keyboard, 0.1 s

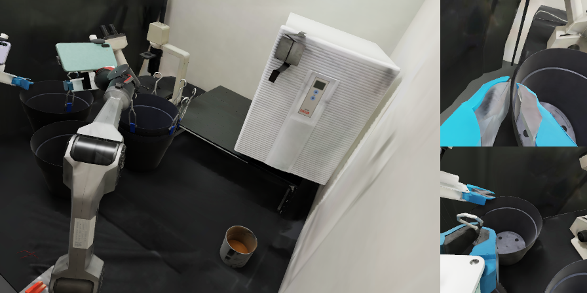R -338 492 866, -63 45 63, 69 -3 72, 5. L -536 600 1006, 27 46 84, 96 -19 -20, 1. Camera 775, 16 55 82, 96 -28 0

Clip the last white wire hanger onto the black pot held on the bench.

R> s1 x5 L> x1
